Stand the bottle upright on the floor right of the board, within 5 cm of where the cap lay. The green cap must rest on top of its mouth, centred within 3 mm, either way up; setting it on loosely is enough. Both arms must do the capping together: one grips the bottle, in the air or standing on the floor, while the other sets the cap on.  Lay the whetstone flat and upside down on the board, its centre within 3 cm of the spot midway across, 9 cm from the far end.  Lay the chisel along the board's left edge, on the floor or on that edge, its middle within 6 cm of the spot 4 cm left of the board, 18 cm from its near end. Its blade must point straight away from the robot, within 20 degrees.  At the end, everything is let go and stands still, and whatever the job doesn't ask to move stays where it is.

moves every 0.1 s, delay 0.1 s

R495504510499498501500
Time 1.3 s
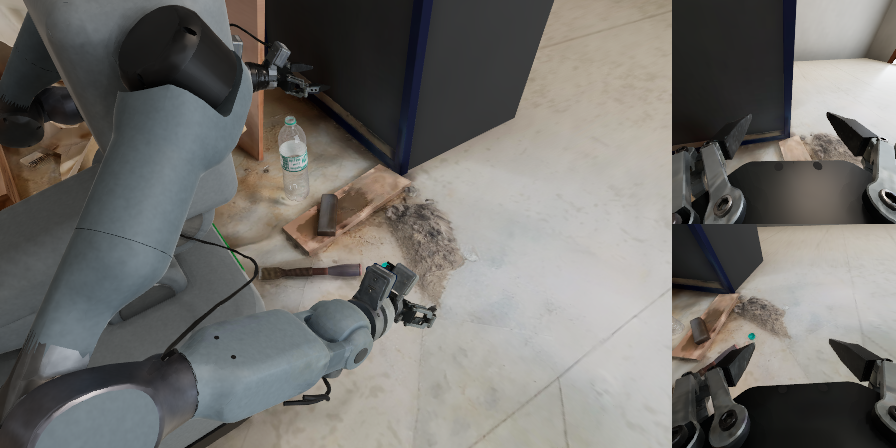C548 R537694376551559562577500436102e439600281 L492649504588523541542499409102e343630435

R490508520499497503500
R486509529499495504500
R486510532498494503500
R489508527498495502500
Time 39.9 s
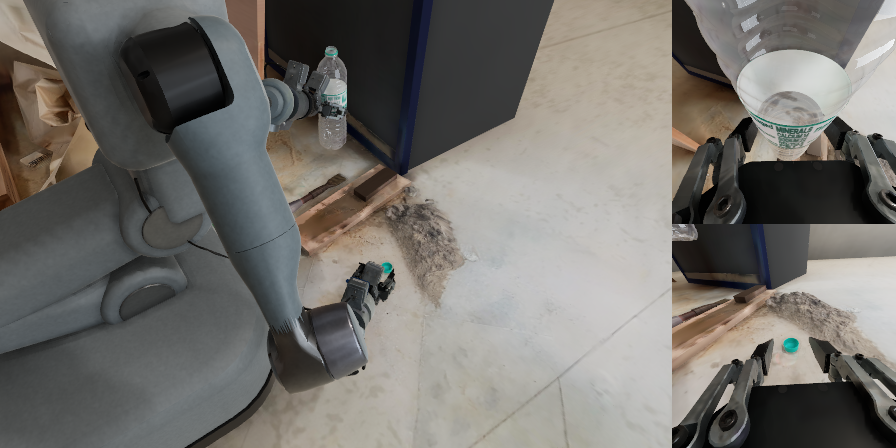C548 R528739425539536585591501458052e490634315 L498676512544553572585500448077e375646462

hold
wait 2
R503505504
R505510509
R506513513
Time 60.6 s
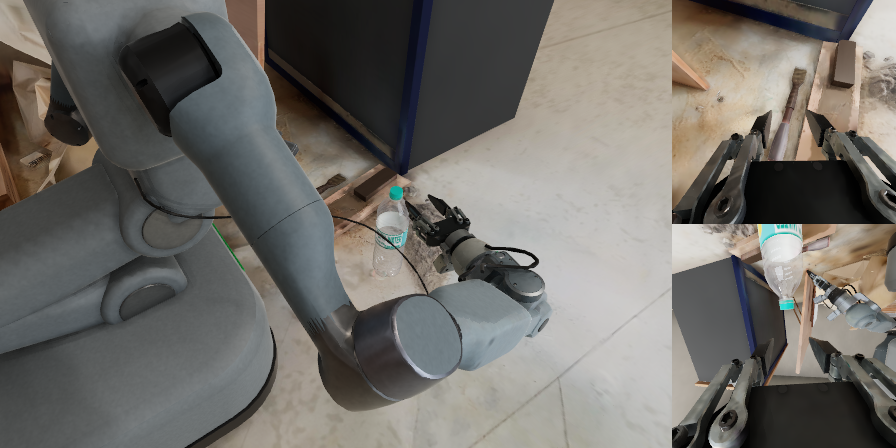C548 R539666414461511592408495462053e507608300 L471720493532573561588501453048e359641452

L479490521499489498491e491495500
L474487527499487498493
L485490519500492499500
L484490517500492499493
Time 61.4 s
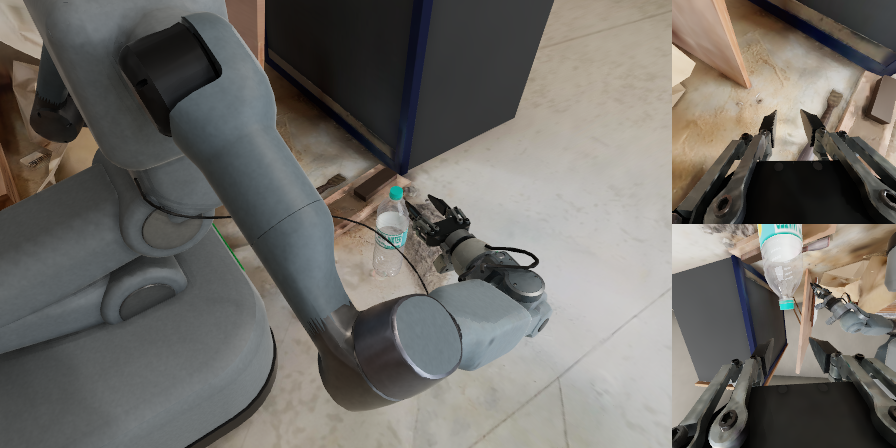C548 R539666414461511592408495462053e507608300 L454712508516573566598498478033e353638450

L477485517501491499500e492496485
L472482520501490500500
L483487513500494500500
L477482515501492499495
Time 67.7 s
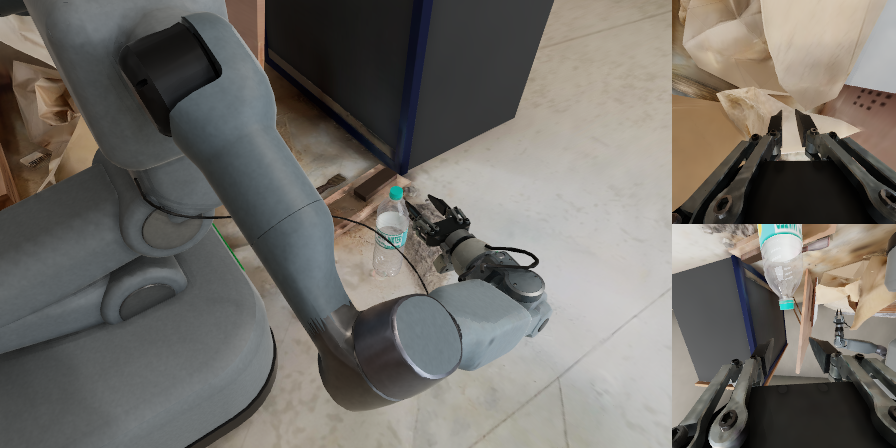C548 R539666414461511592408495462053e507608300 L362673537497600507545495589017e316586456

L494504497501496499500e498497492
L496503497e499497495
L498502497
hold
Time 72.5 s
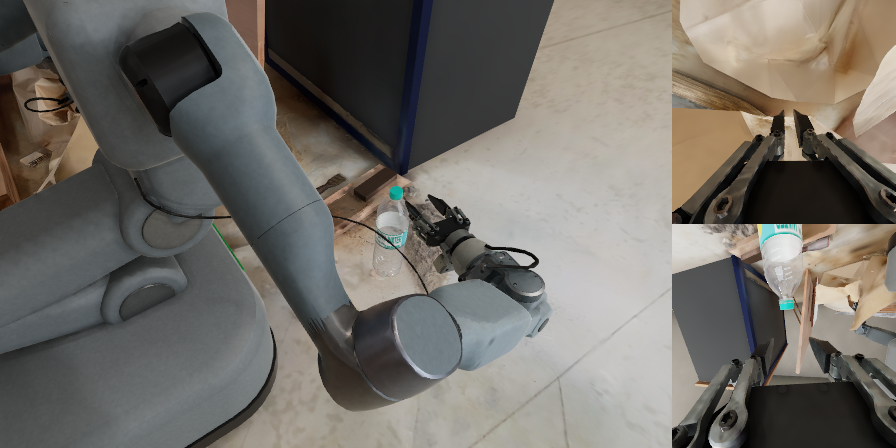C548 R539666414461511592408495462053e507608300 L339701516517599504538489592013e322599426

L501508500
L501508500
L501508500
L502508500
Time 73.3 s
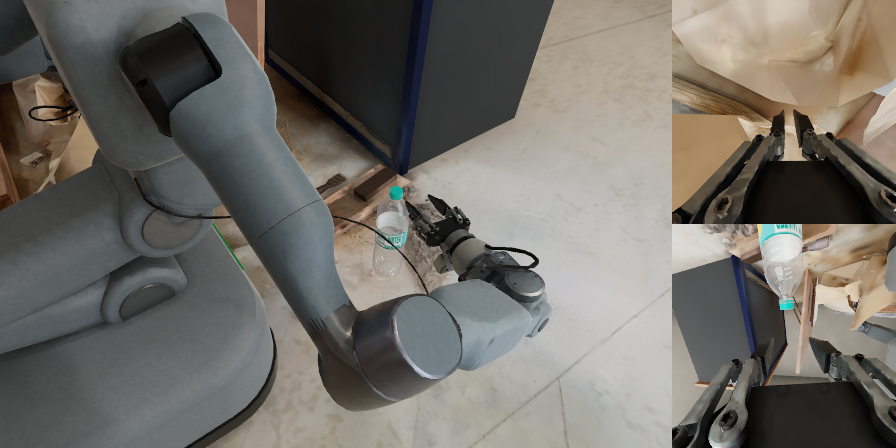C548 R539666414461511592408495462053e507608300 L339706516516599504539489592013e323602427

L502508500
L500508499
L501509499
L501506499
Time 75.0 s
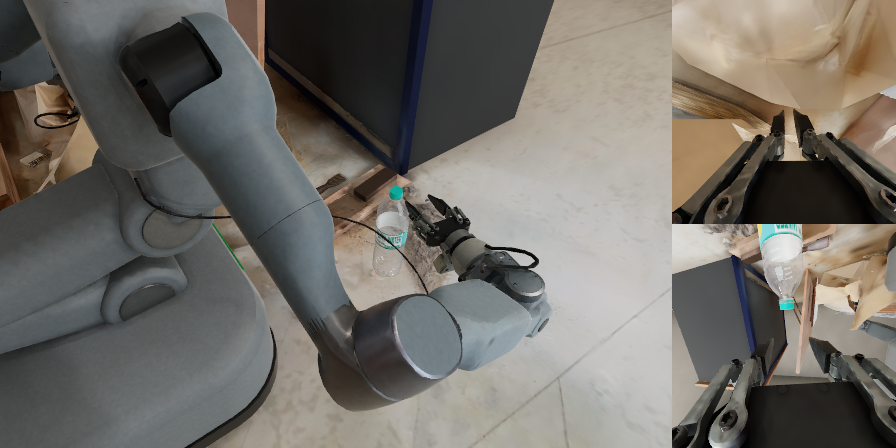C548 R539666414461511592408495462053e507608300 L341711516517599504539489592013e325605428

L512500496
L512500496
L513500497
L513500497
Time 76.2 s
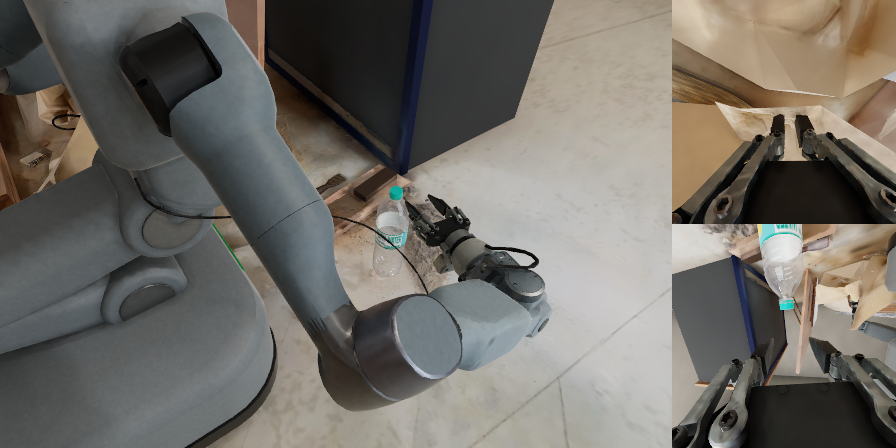C548 R539666414461511592408495462053e507608300 L352711514517598504539489592013e326607426

L504500498
L502500498e498497501
Le498496501
hold
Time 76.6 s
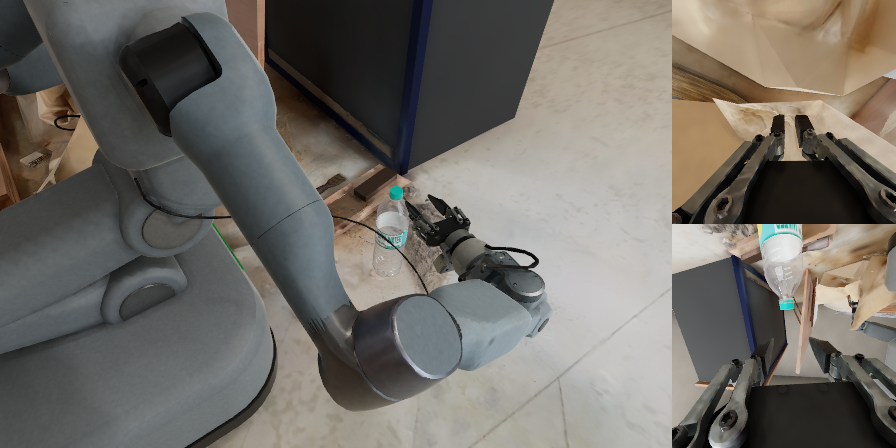C548 R539666414461511592408495462053e507608300 L353712514517598504539489592013e326607426

hold
hold
L499491500
L497482500
L492472499
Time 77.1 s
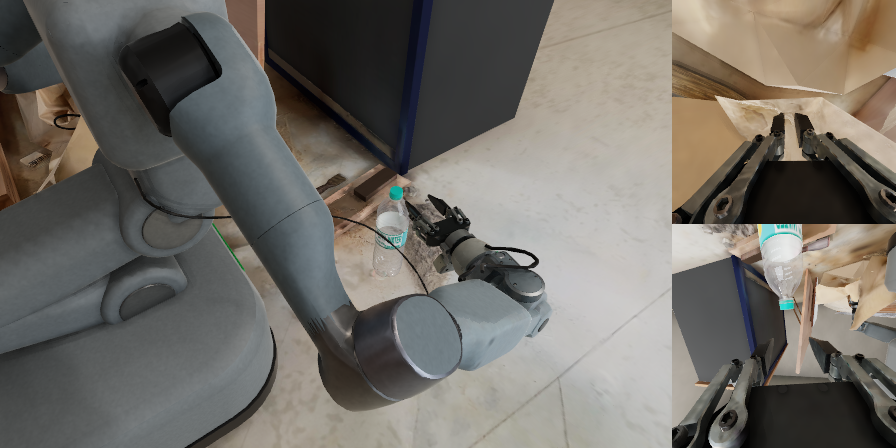C548 R539666414461511592408495462053e507608300 L353708513517598504539490592013e325605425

L490468497501501502500
L485463493501503504500
L483460490501504505500e488465489
L479462486501505507500e488459486
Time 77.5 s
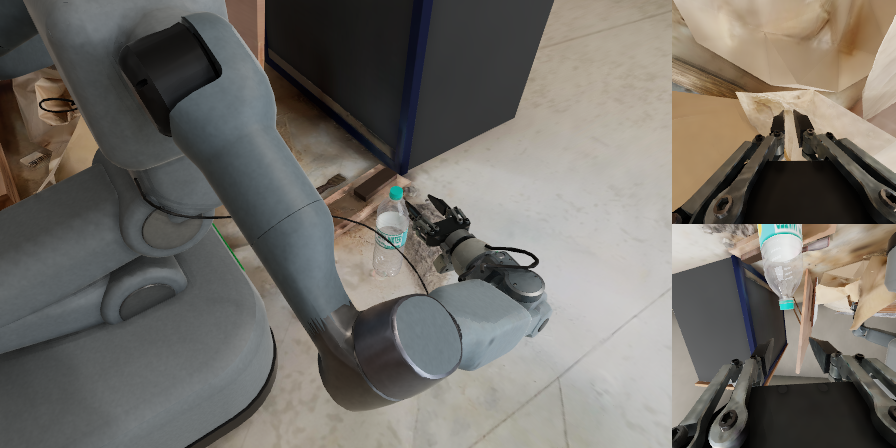C548 R539666414461511592408495462053e507608300 L348695511514599504542490590013e322596421

L477465482501506508500
L479472477501506506500
L479477475501505505500
L481485473501502504500e501463477
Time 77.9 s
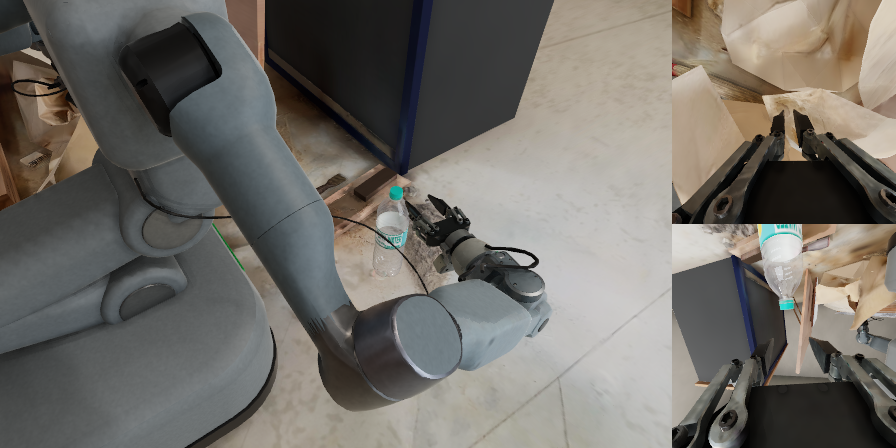C548 R539666414461511592408495462053e507608300 L340683502505600504550494586013e321582414

L484489473501501503500e502462479
L489495472
L495498476
L502499484e502480493
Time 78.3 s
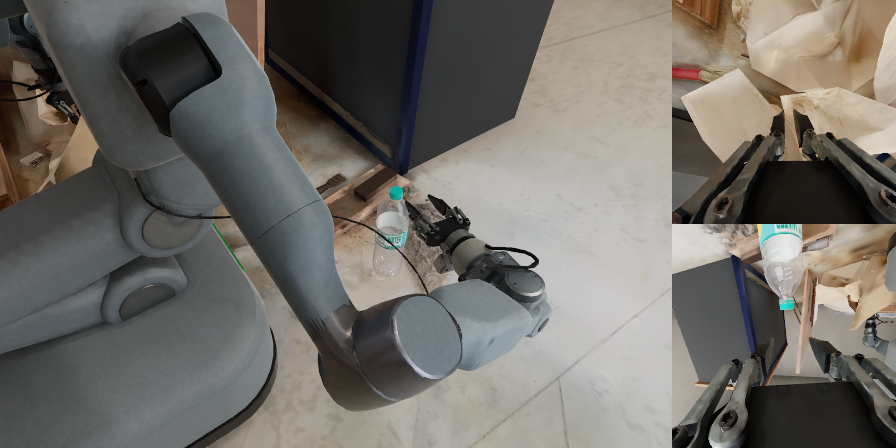C548 R539666414461511592408495462053e507608300 L336681492503600505551494586013e322571406

L505499488e499478499
L509499491
L513500494
L514500496
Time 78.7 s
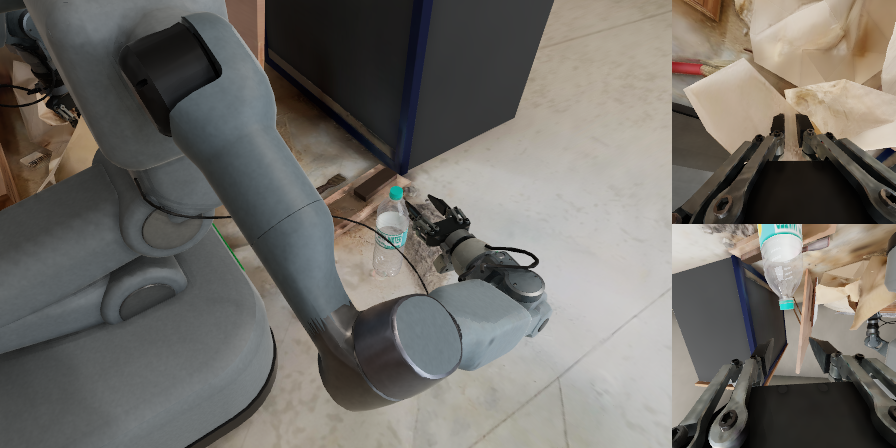C548 R539666414461511592408495462053e507608300 L339680489503600505551494586013e322566405

L514500496e497491506
L515500497e496489507
L514499496
L516500496
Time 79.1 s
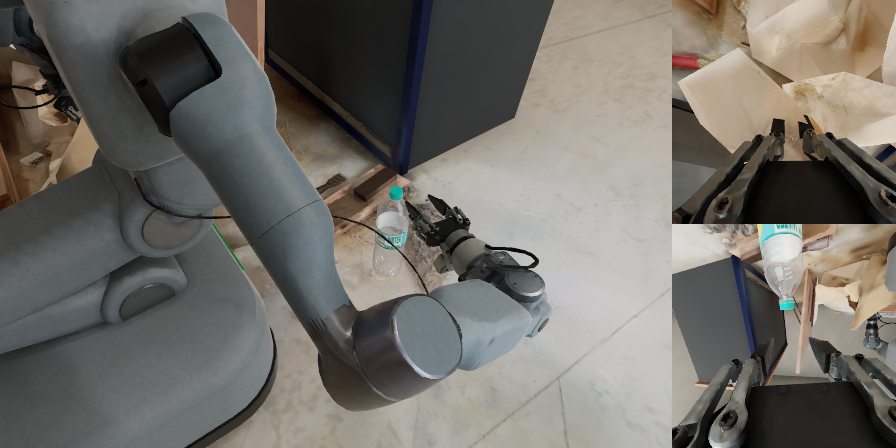C548 R539666414461511592408495462053e507608300 L344680488502600505550494586013e322564406

L516500497
L516500497
L514500498e497496506
L511500498e497494507
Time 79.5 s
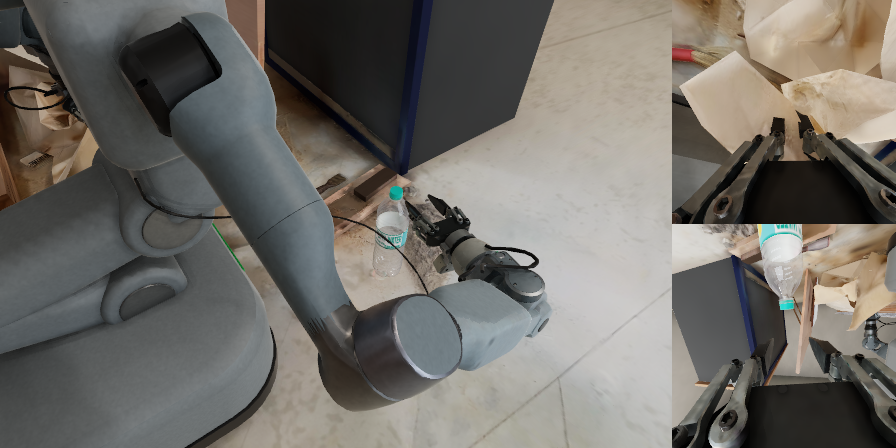C548 R539666414461511592408495462053e507608300 L350680487502600505550494586013e322564406

L509500498
L509500498
L509500498
L508500498
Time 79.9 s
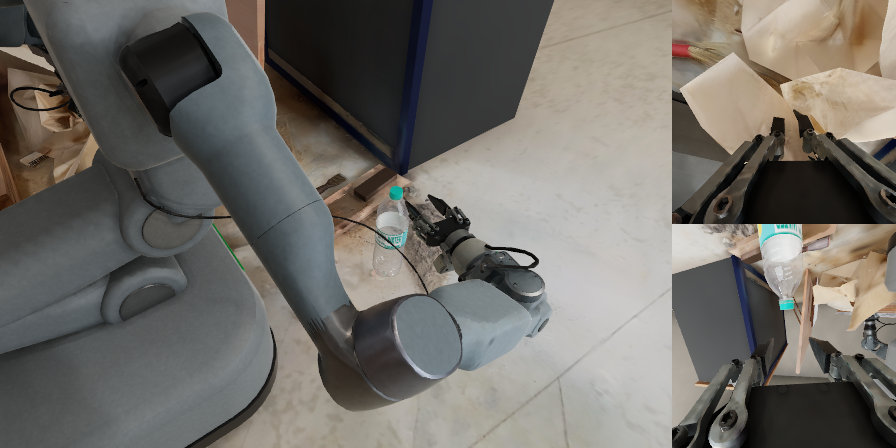C548 R539666414461511592408495462053e507608300 L352680486502600505550494586013e321563408

L508500498
L506500499e498498505
L504500500e498497505
hold
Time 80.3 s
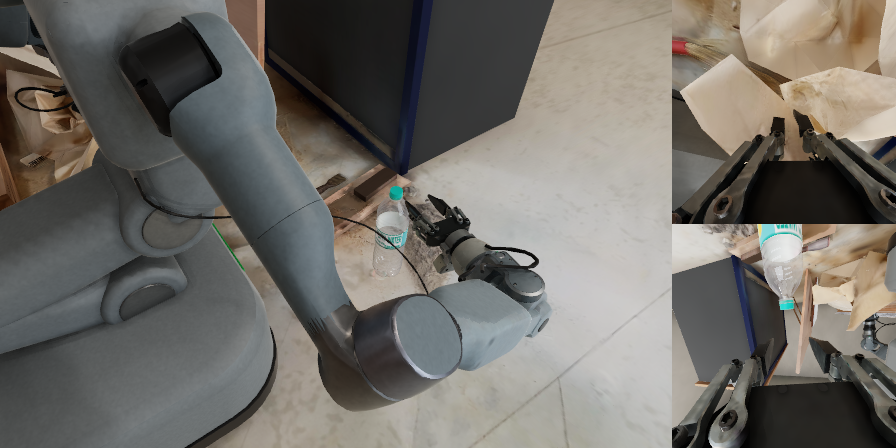C548 R539666414461511592408495462053e507608300 L354680486502600505551494586013e321563408

hold
hold
L495498503
L490496506
L479494513
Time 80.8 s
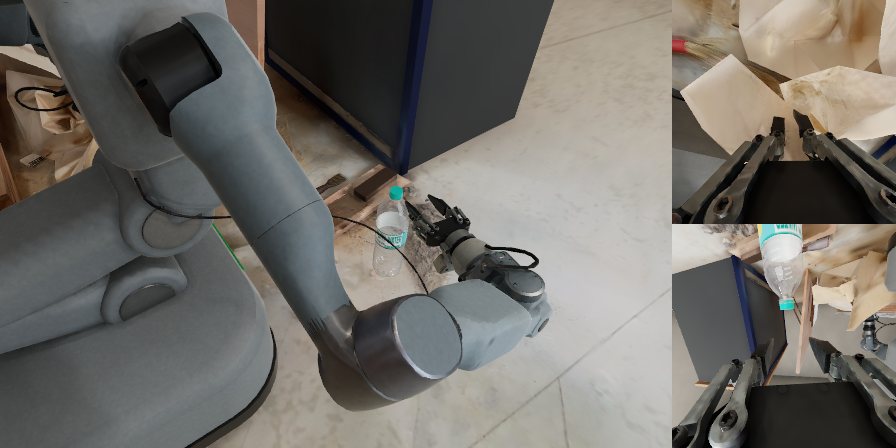C548 R539666414461511592408495462053e507608300 L354680487503600505551494586013e320562409

L474493517502500501500
L468493522504499503500
L467494523504498503500e501507497
L473495519504499503500e501509497
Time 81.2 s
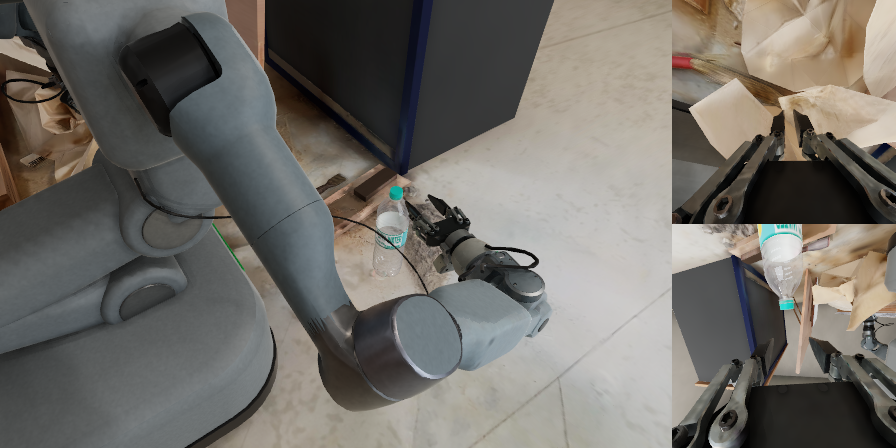C548 R539666414461511592408495462053e507608300 L343677494501600508551492586013e320562410

L473497521505499503500
L472497523506499503500
L468497526507498503500
L469498526507498503500
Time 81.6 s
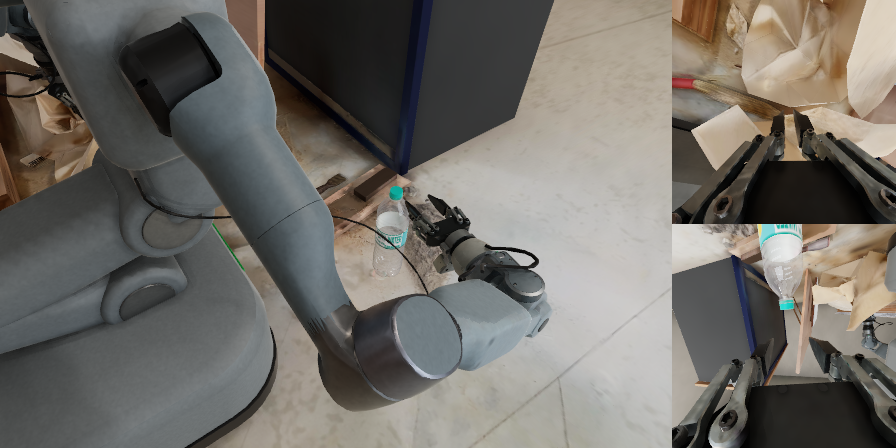C548 R539666414461511592408495462053e507608300 L333676503498599516551487585013e320564410

L469499526506499504500
L470500527506499504500
L480500518504499502500
L480502517504499502500
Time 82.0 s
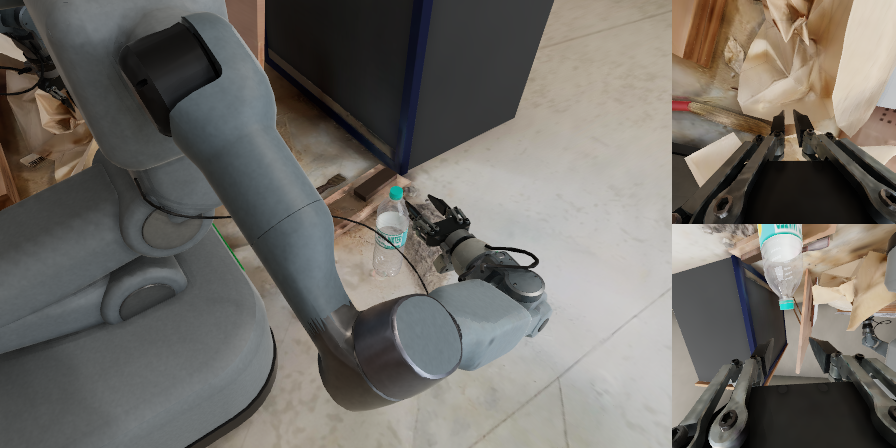C548 R539666414461511592408495462053e507608300 L323676511493597523550483585013e319567412

L476503523504499502500
L473504526504499502500
L472507527504499502500
L472510526503499502500e494506522
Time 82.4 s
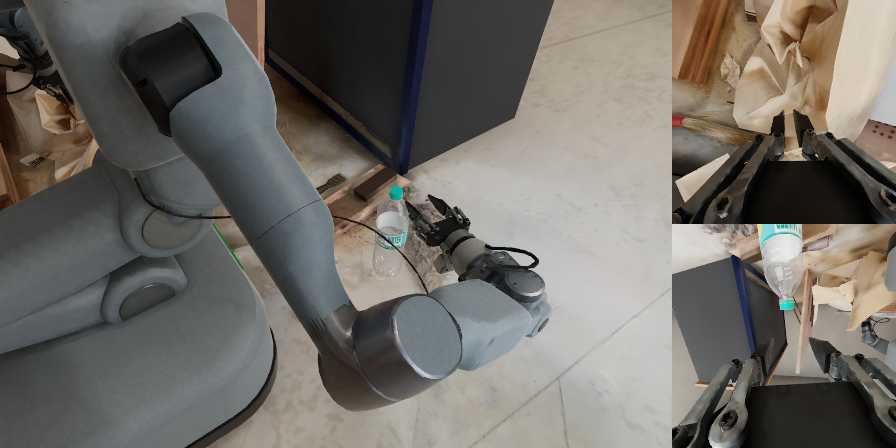C548 R539666414461511592408495462053e507608300 L315678521491595529551480584013e318570417

L475510524e494505523
L475513523
L475515525
L478514522
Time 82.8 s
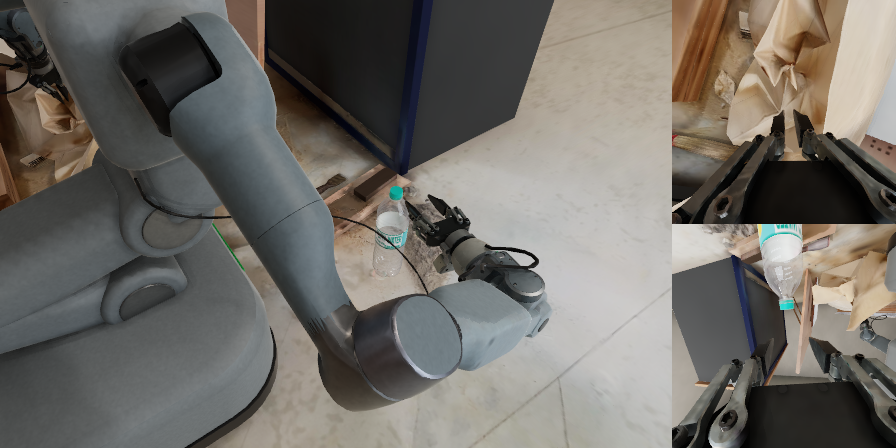C548 R539666414461511592408495462053e507608300 L306683532491595530551479583013e315573426

L479515522
L480517525
L486512519
L488511516
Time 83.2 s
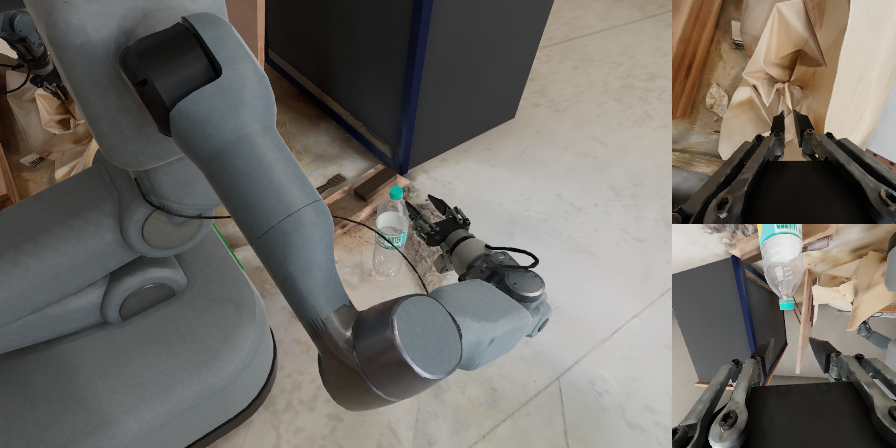C548 R539666414461511592408495462053e507608300 L300688541490595530551479584013e314578437

L490513519
L495511522
L497509518
L500506513
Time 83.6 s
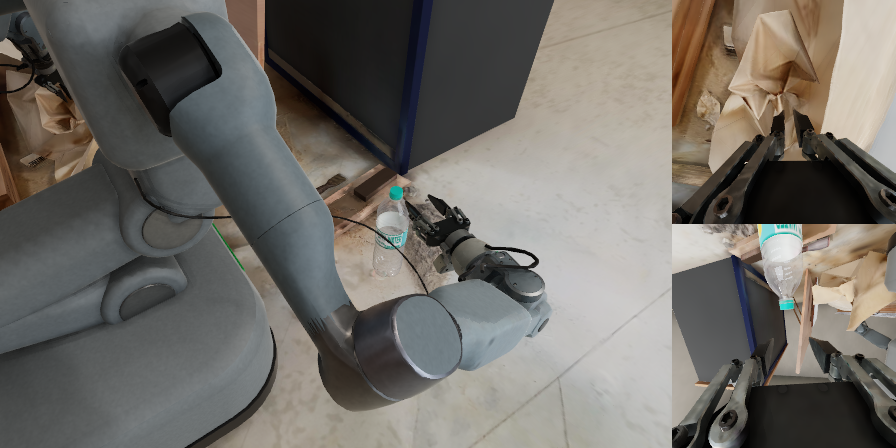C548 R539666414461511592408495462053e507608300 L299692548490595530550479584013e314581443

L502504512
L500501506
L501500506
L500500505
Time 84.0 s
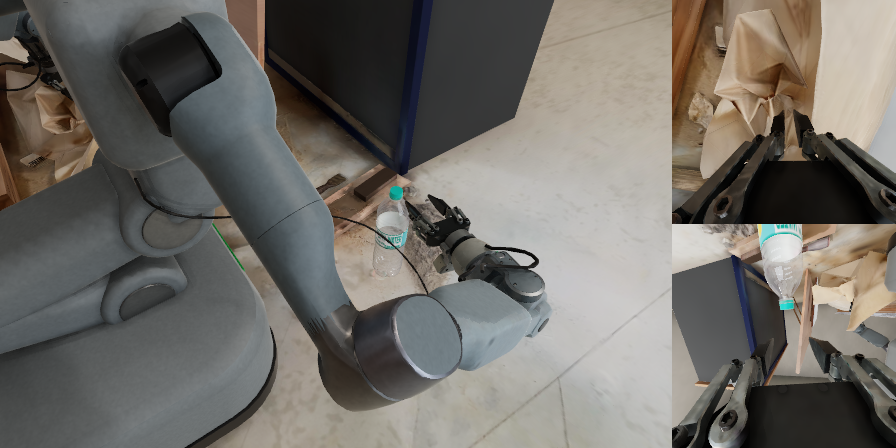C548 R539666414461511592408495462053e507608300 L300693552490595530550479584013e315583448

L502500507
L501501505
L501501505
L501501504
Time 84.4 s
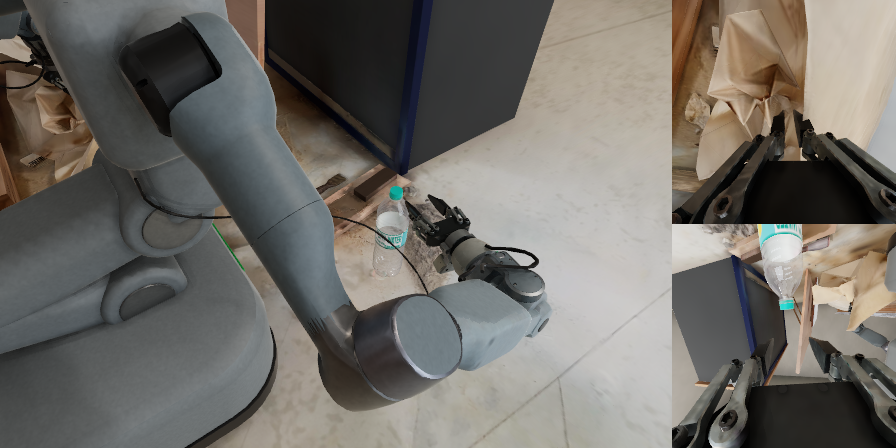C548 R539666414461511592408495462053e507608300 L301693555490595530550479584013e315584450

L501500504
L501500504
L500500503
hold
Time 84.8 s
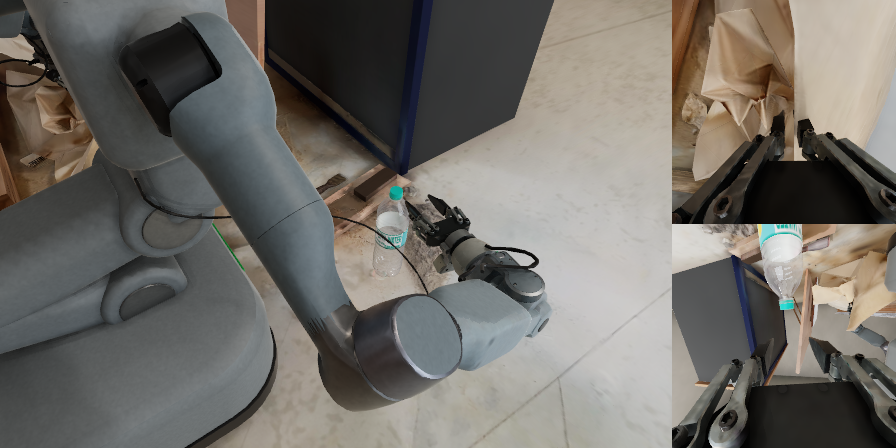C548 R539666414461511592408495462053e507608300 L302693556490595530551479584013e315584451

L497501499
L498501499
hold
hold
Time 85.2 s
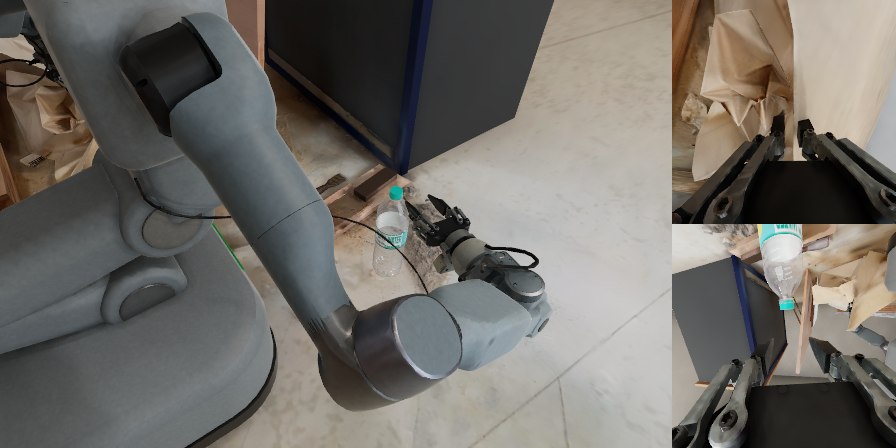C548 R539666414461511592408495462053e507608300 L302693556490595530550479584013e315583450

hold
L498494494
L496487487
L496478482
L498473480
L501465479501500500510
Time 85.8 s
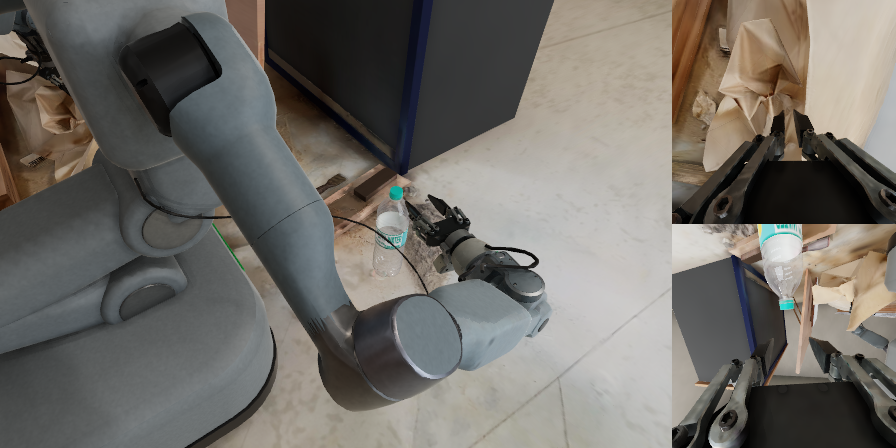C548 R539666414461511592408495462053e507608300 L300686549490595529550479584013e314579444

L502460477501500500510
L506457478501501500536
L509456480500501501531
L510460485500501501540e503489474
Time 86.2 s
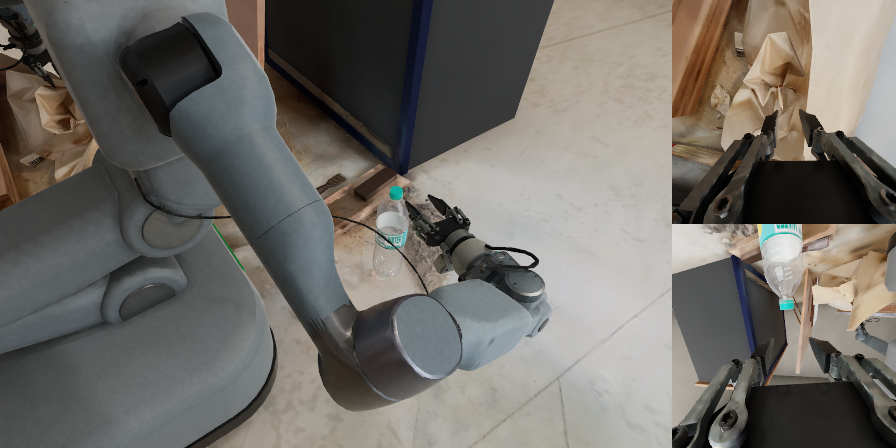C548 R539666414461511592408495462053e507608300 L302671540490595529549480585046e314572432

L509464488501501500535e504495477
L509471491502501499540
L507475493501501500532
L504486496500500501520
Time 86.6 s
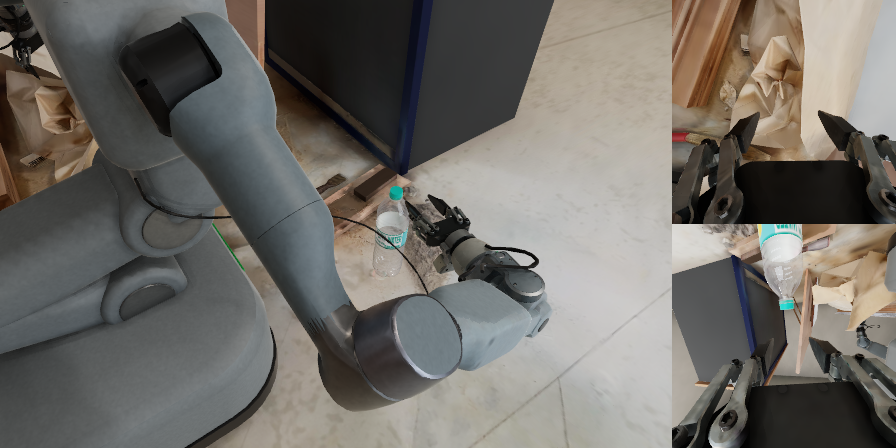C548 R539666414461511592408495462053e507608300 L305660536490595530550479584088e315568425

L501494499500500501508e501504497
Le501507498
L500498501
L499498501
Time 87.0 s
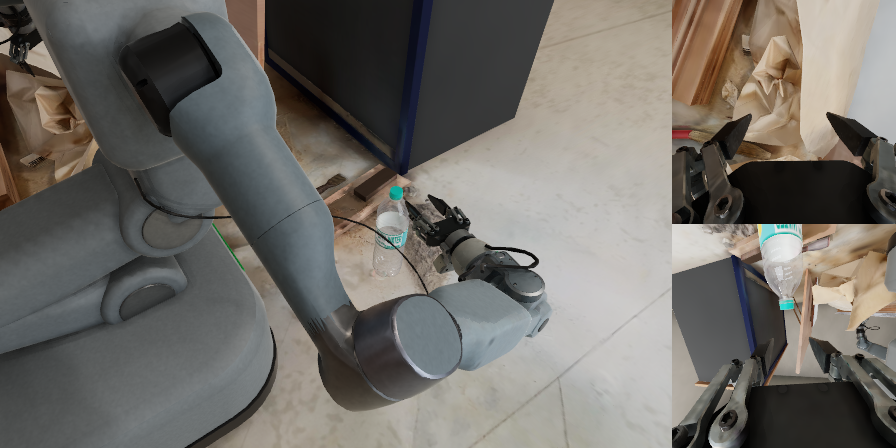C548 R539666414461511592408495462053e507608300 L306658535490595529550479584101e315568424

L499498501
hold
hold
hold
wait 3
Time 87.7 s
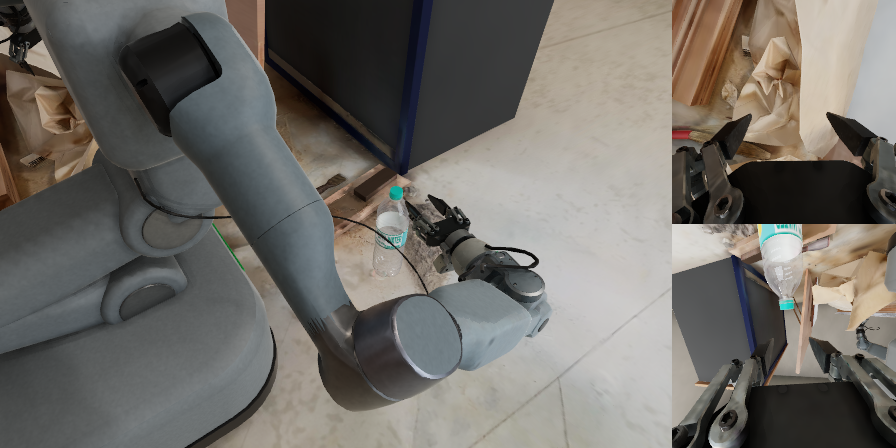C548 R539666414461511592408495462053e507608300 L306658535490595530550479584101e315568424

hold
hold
hold
hold
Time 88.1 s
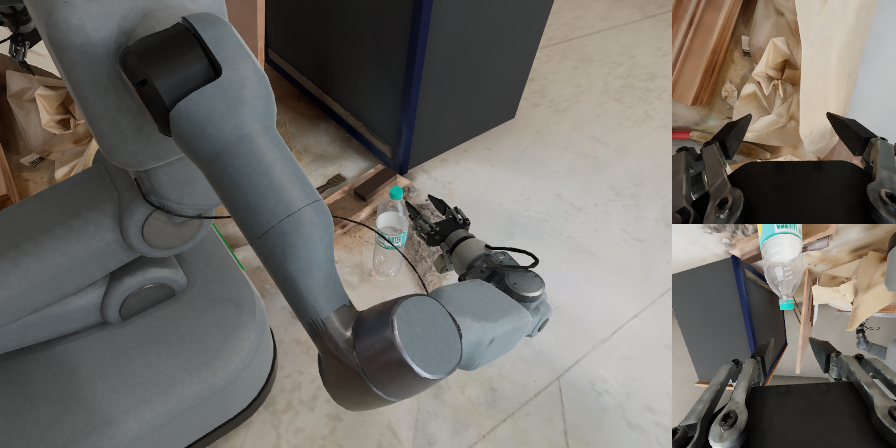C548 R539666414461511592408495462053e507608300 L306658535489595530550479584101e315568424

hold
hold
hold
hold
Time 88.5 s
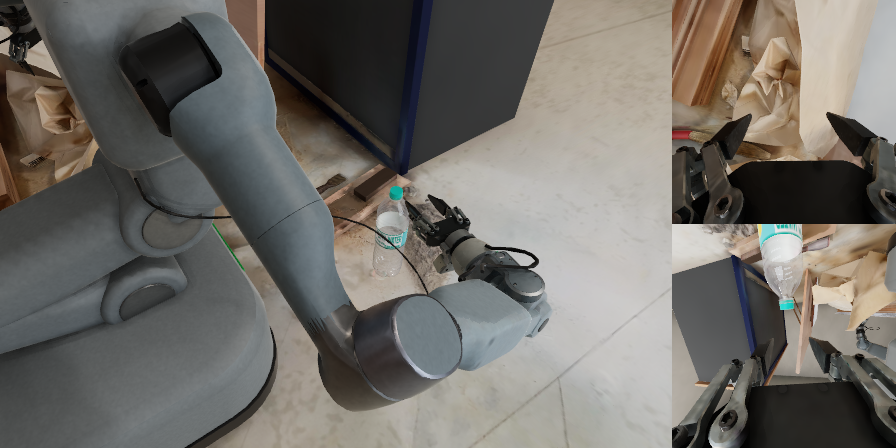C548 R539666414461511592408495462053e507608300 L306658535489595530550479584101e315568424

done
